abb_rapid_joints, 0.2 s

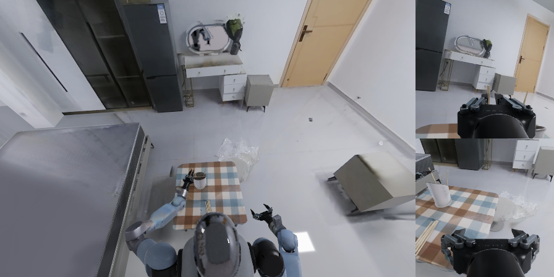R joints -112 77 71 135 19 -32 -37, 301 -332 250, 79 21 -58, 26 -97 -1, 103. L joints 23 -49 45 -78 -65 -32 -13, 658 124 210, 93 -37 -1, -36 -91 19, 18. Camera -46 17 1412, 66 -3 -75, -8 -100 -3
T_ROB_R: MoveAbsJ [-112.0,76.8,70.7,134.8,18.5,-31.9,-37.1], vmax, fine, tool0;
T_ROB_R: g_MoveTo 103.4;
T_ROB_L: MoveAbsJ [23.3,-49.4,44.5,-77.8,-65.4,-32.2,-13.3], vmax, fine, tool0;
T_ROB_L: g_MoveTo 18.1;

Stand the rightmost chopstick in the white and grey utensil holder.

T_ROB_L: MoveAbsJ [23.5,-49.1,44.5,-78.2,-65.5,-32.2,-13.4], vmax, fine, tool0;
T_ROB_L: g_MoveTo 22.5;
